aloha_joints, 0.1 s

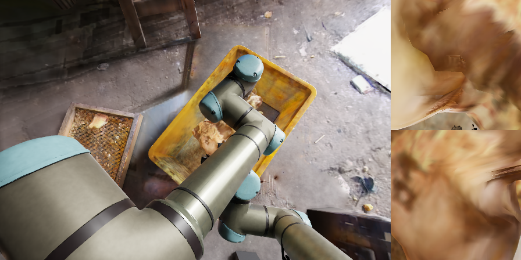R joints 85 -63 144 -188 -76 182, 438 -69 215, 30 20 -93, -4 -97 -23, 60. L joints 50 -44 80 -121 -90 -29, 617 -116 235, -7 7 -100, 19 98 6, 5. Camera 353 -44 967, 25 8 -96, 7 -100 -6
[0.868, -0.775, 1.397, -2.110, -1.568, -0.506, 0.05, 1.482, -1.097, 2.511, -3.284, -1.334, 3.183, 0.69]

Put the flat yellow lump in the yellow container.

[0.868, -0.763, 1.402, -2.121, -1.570, -0.506, 0.04, 1.483, -1.068, 2.508, -3.316, -1.335, 3.185, 0.68]
